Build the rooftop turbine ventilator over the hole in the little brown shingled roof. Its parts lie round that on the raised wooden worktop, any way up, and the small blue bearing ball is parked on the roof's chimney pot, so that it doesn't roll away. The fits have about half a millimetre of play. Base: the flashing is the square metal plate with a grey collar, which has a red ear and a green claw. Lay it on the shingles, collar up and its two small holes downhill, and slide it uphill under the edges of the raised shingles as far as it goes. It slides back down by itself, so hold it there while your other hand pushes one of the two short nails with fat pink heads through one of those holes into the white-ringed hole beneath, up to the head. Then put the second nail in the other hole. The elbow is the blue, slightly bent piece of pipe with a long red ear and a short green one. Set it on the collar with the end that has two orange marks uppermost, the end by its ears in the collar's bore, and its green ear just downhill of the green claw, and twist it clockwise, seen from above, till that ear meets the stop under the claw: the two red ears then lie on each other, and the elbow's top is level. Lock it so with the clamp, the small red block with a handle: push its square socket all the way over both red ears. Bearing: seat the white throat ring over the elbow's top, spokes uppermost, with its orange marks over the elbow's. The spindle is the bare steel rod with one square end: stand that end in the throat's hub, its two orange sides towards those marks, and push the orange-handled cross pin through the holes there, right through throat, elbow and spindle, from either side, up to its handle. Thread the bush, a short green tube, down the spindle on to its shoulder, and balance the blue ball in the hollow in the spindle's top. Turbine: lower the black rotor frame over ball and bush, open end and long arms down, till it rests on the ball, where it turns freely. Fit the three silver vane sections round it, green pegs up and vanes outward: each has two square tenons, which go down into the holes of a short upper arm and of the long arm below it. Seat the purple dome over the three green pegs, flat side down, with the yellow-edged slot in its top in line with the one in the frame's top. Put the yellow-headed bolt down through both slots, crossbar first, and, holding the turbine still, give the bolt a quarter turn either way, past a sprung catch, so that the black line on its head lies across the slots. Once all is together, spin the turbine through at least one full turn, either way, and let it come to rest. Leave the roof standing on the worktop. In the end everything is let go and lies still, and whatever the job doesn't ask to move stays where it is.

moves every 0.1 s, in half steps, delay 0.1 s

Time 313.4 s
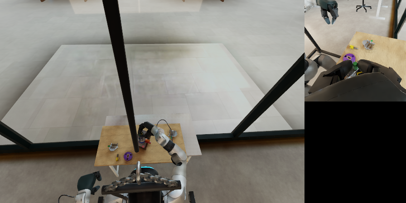C549 R482705354421548461458506591010e540692317 L428724289530595511500488599022e444713231

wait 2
R504498499501496502500
R512498498501492502500
R509498498501492502500
R513502500499492498500
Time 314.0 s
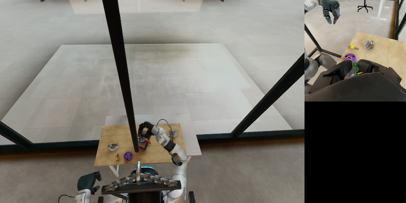C549 R483704354422548458455504589011e541691317 L428724289530595511500488599022e444713231

R516504500499492498500
R515504503499494498500
R515502506502494499500
R515504506500492500500
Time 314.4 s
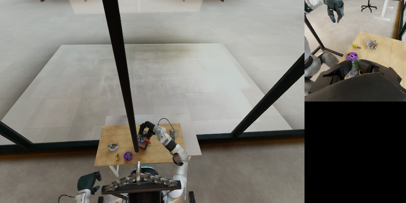C549 R485705354424548455451505587011e542691317 L428724289530595511500488599022e444713231

R512502506500494500500
R512500508500492500500
R513500510502492499500
R513500510502494499500
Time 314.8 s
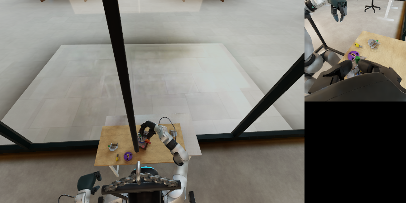C549 R487705355427547451447505584011e542690317 L428724289530595511500488599022e444713231

R510500510502494499500
R511500514500492500500
R509500511500494500500
R504502512500492500500
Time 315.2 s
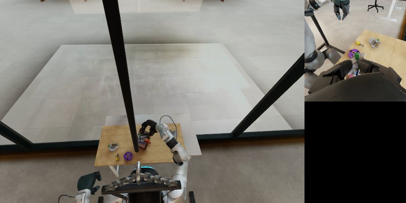C549 R489705357429548448443505582011e541689317 L428724289530595511500488599022e444713231

R503502513500490500500
R504502512500492500500
R504502505
hold
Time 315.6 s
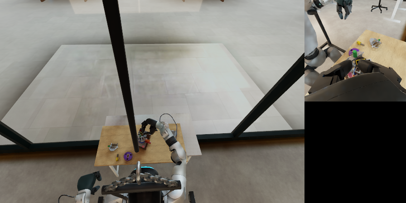C549 R489705359431547445440505580011e539689318 L428724289530595511500488599022e444713231

hold
hold
R492484493511492491500 L492500532507504487500
R483470485522482483500 L484500566512506473500
R474462477535474470496 L479508606510508459500
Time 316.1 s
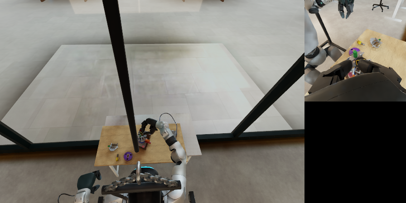C549 R488702358436553445436503577011e538686318 L426723295535593514503484599022e440714237

R473468476543474464500 L481518625503510452500
R474476483551478462500 L489526634494512457500
R476484489554484462500 L494528635487512462500
R477492503560492466500 L501528627480512472500
